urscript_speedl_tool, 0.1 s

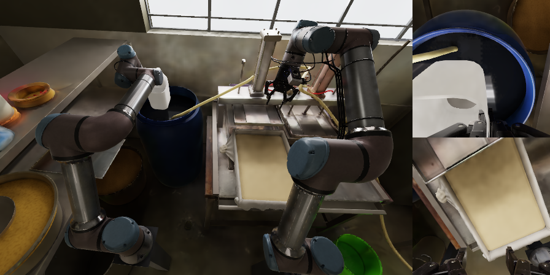R 324 465 631, -15 95 -27, 87 0 -50, 55. L -368 604 960, 3 91 41, -100 0 9, 5. Camera 934, 1 74 67, 100 -2 0

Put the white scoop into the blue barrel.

speedl(in_tool([0.000, 0.000, 0.000, 0.00, 0.00, 0.00]), a=5) # right
rq_move(94) # right
speedl(in_tool([-0.038, 0.012, 0.255, 0.00, 0.00, 0.00]), a=5) # left
rq_move(254) # left
